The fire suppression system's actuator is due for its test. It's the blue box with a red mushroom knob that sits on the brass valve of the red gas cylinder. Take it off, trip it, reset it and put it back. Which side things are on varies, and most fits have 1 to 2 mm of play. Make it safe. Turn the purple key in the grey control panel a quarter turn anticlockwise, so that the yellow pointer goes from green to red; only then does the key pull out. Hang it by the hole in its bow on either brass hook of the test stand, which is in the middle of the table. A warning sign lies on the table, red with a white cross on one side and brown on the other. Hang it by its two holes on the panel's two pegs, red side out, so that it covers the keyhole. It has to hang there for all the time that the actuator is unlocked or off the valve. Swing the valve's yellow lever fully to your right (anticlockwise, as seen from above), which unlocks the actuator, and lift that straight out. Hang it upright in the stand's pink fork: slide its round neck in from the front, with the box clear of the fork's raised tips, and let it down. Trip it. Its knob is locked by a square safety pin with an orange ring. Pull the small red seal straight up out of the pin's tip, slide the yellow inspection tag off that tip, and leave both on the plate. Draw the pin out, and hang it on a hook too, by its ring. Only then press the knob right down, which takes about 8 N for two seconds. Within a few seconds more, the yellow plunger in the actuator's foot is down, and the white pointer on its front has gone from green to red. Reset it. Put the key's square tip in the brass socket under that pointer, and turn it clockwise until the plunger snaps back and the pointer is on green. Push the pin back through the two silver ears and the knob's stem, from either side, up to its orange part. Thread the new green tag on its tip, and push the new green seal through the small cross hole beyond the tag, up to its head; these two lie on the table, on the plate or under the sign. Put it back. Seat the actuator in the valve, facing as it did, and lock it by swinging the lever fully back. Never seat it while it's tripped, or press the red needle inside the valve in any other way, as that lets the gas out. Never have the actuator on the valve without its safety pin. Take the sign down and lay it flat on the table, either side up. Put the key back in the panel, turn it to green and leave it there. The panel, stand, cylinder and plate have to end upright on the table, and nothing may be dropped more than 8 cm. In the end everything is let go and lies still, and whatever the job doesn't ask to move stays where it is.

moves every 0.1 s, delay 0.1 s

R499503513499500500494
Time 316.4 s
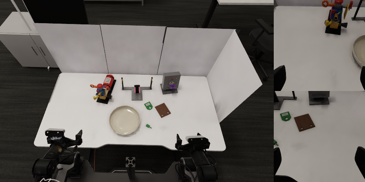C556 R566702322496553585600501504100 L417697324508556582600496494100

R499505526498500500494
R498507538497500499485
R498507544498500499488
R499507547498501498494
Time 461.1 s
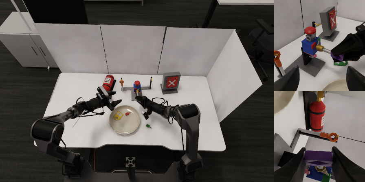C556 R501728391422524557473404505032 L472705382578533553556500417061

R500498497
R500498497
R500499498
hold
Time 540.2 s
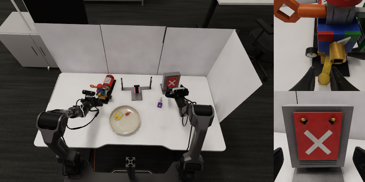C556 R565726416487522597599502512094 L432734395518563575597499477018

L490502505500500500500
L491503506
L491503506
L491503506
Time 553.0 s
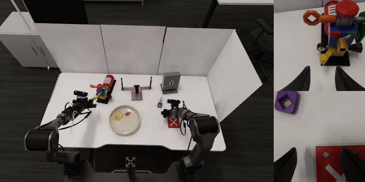C556 R554747375492589545599512495056 L425722386517563575598499478031

R476490533536516490500
R479490530534518487500
R482489525529517487500
R484487521525515489500
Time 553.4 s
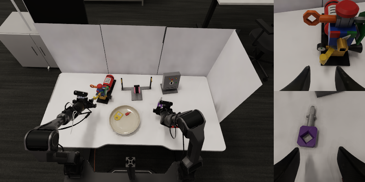C556 R546746385510566575598505482050 L425722386517563575598499478031

R490489514516509493500
R495492508509505496500
R498494504504501499500
R498496504
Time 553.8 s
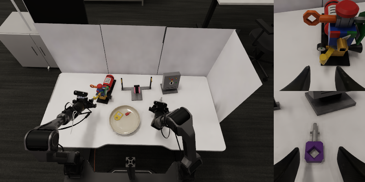C556 R543744389523552582596500473050 L425722386517563575598499478031

R497496503
R497496503
R497497503
R498497502
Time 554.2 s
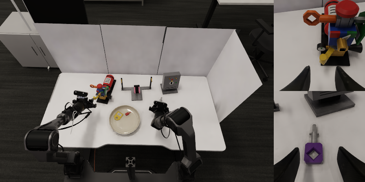C556 R543744389523551583596500473050 L425722386517563575598499478031

R498498502
R498499501
hold
hold
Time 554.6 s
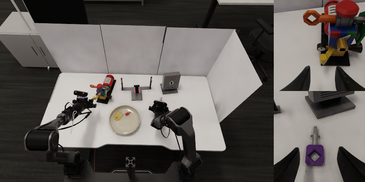C556 R543743390523550583596501473050 L425722386517563575598499478031

hold
R500503501
R500505503
R500507505500501500500
R501508505
R501508505
R502508505
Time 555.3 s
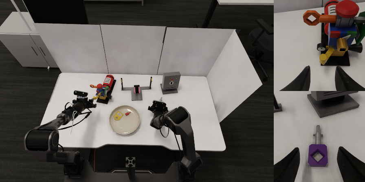C556 R542745391523550583596500474050 L425722386517563575598499478031

R503506505
R504506505
R504507505501502500500
R504508506
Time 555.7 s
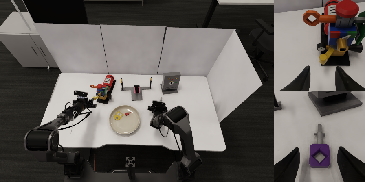C556 R542748392523550583596500474050 L425722386517563575598499478031

R503508506
R503508506
R503507505
R504507504
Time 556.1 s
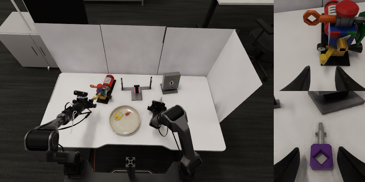C556 R541750394523550584596500473050 L425722386517563575598499478031

R504508503
R504508502
R504509501
R504506501
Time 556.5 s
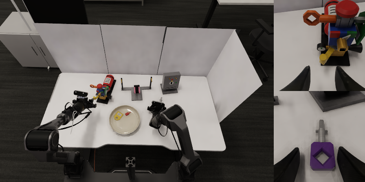C556 R541753394523550584596500473050 L425722386517563575598499478031

R504503501
R504501501
R504500501
R504500501
R504500501
R503500501
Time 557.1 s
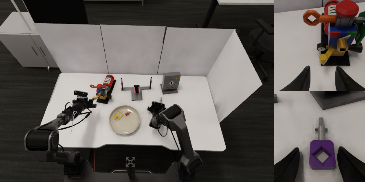C556 R542754394523550584596500473050 L425722386517563575598499478031

R502500501
hold
hold
hold
R500500500500500500473
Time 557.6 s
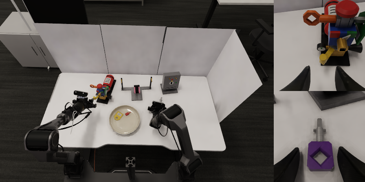C556 R542754395524550583596500472050 L425722386517563575598499478031

R500501500500500500473
R500501499500500500486
R500500499500500500492
R500500499500500500492
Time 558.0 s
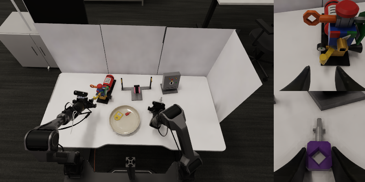C556 R542754395524549584596501472032 L425722386517563575598499478031

R500500499500500500492
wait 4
R501490500500499498490
R503480500499499496490
R509473503499495485490
R515472505498491476490
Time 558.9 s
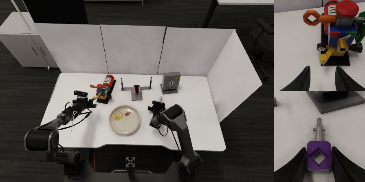C556 R543751395524548584596497473032 L425722386517563575598499478031

R521476507496488467490
R523478508496487463490
R523477509497487461490
R523476510498487460490
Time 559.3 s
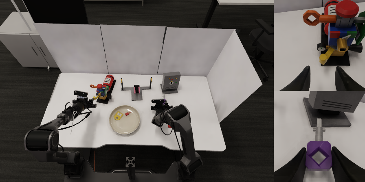C556 R549745397529544585592464487032 L425722386517563575598499478031

R522476510497487460490
R522475510497488459490
R521475509496489459490
R521475509496490459490
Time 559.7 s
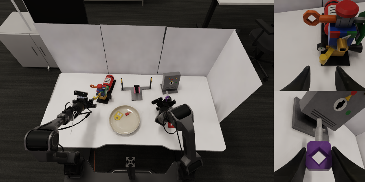C556 R556739400534536587569428503032 L425722386517563575598499478031

R521475509496491460490
R521474509496492460490
R520475508496493460490
R519475508496494461490
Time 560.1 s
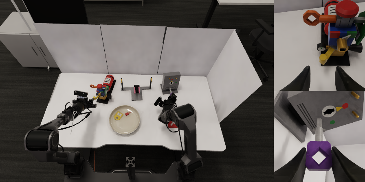C556 R563733402538527589530406515032 L425722386517563575598499478031

R513481510497496472490
R508486513498497482490
R503490513500498492490
R500492513501499497490
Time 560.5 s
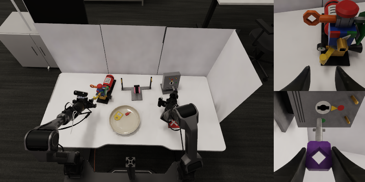C556 R568729405540520589500402522032 L425722386517563575598499478031

R499496509
R499499505
R499501503
R499502502
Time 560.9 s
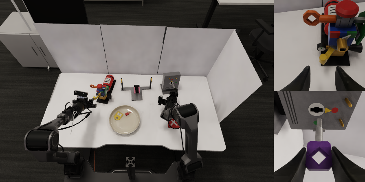C556 R567727407540518590498402520032 L425722386517563576598499478031

R499501502
R499501503
R499501502
hold
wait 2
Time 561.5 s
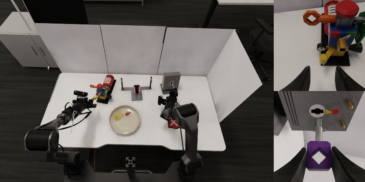C556 R567727408540519590498402521032 L425722386517563575598499478031

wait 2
R498501501500499499490
R497503502
R497502504
R498501505499499499490
R498500506
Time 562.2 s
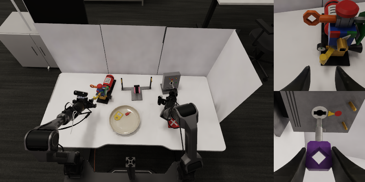C556 R567728408539519590498402522032 L425722386517563575598499478031

R499501506
R499501506
R499501506
R499501504
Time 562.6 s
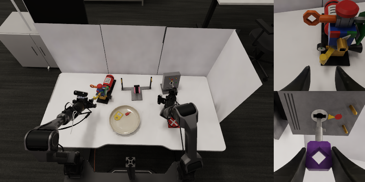C556 R567729410539520590497403522032 L425722386517563575598499478031

R499500502
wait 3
R499500501
R499500503
R499500504
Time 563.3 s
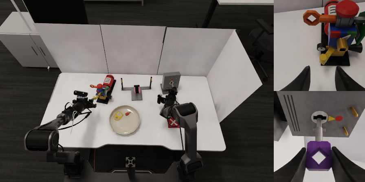C556 R566729411539520590497403522032 L425722386517563576598499478031

R499501504
R499501503
R499501503
R500501502
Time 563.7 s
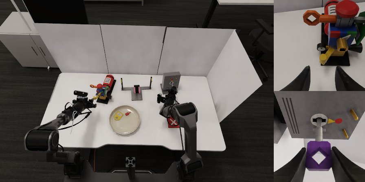C556 R566729412539519590497403522032 L425722386517563576598499478031

hold
hold
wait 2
R500500503
R499501506
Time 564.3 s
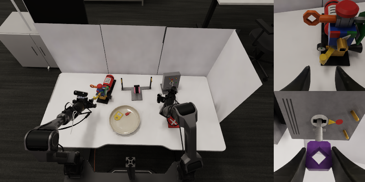C556 R566729413539520590497403522032 L425722386517563576598499478031

R499501507
R499501507
R499501507
R499501507
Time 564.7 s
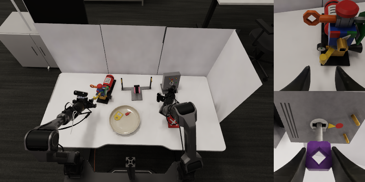C556 R566730415538519590497403522032 L425722386517563575598499478031

R499502507
R499502507
R499502508
R499502507
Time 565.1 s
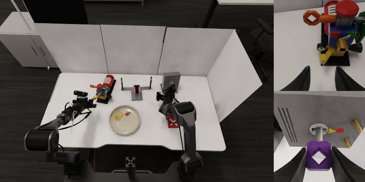C556 R565730418538519590497403522032 L425722386517563576598499478031

R499501505
R500501502
hold
R500500500
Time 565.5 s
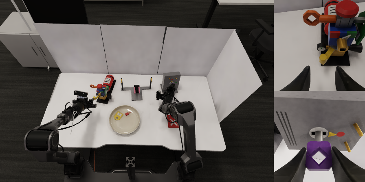C556 R565730419538519590496403522032 L425722386517563576598499478031

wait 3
R500500500498502509490
R501501500496504518490
R501501499494506527490
R500501499494507532490
R500502499494506535490
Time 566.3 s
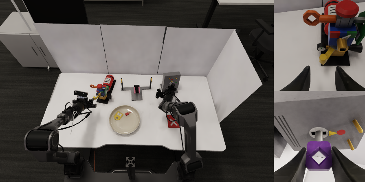C556 R565730419538529588515404525032 L425722386517563576598499478031

R500503499494506536490
R501503499494505536490
R500503499495505536490
R500503500496504536490
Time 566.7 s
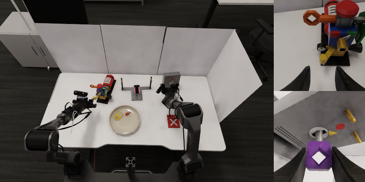C556 R565731419530546583552419526032 L425722386517563576598499478031

R500503500496503536490
R500502500496502534490
R499501499495501532490
R498501499495501527490
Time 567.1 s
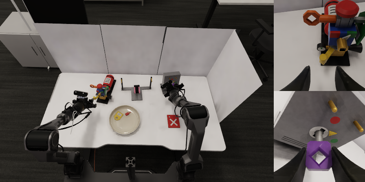C556 R565731420514557581580446525032 L425722386517563576598499478031

R497501498495502524490
R496501498495503520490
R496501497495505518490
R495501497495505516490
